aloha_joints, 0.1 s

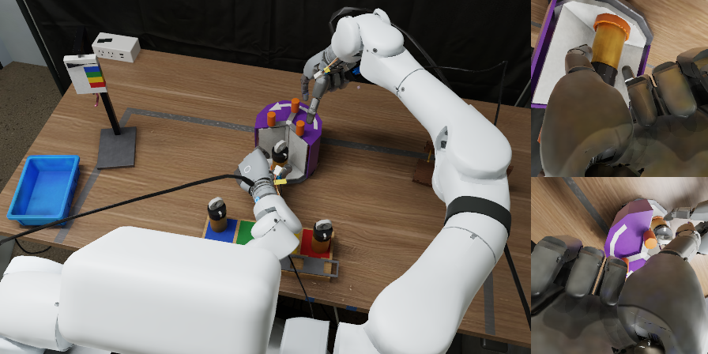R joints 32 -31 -88 -70 -1 -6 56, 651 -77 238, -32 1 -95, -94 -16 31, 94, tips -35 -103 244, -33 -217 244, -3 -139 141, 17 -141 135, 35 -148 125. L joints 48 -15 35 -82 36 59 38, 605 4 67, 57 -28 -77, 44 90 -1, 49, tips -65 136 225, -63 196 226, -30 149 127, -9 151 124, 10 157 116. Camera -168 -104 1093, 58 10 -81, 17 -98 0
[0.834, -0.270, 0.609, -1.432, 0.637, 1.038, 0.666, 0.51, -0.065, 0.136, 0.225, -0.063, 0.196, 0.226, -0.030, 0.149, 0.127, -0.009, 0.151, 0.124, 0.010, 0.157, 0.116, 0.564, -0.544, -1.543, -1.219, -0.012, -0.111, 0.970, 0.99, -0.035, -0.103, 0.244, -0.033, -0.217, 0.244, -0.003, -0.139, 0.141, 0.017, -0.141, 0.135, 0.035, -0.148, 0.125]

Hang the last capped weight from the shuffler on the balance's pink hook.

[0.806, -0.285, 0.595, -1.376, 0.624, 1.014, 0.682, 0.54, -0.065, 0.136, 0.225, -0.063, 0.195, 0.226, -0.030, 0.149, 0.127, -0.009, 0.151, 0.124, 0.010, 0.157, 0.116, 0.564, -0.544, -1.543, -1.219, -0.012, -0.111, 0.970, 1.00, -0.035, -0.103, 0.244, -0.033, -0.217, 0.244, -0.003, -0.139, 0.141, 0.017, -0.141, 0.135, 0.035, -0.148, 0.125]
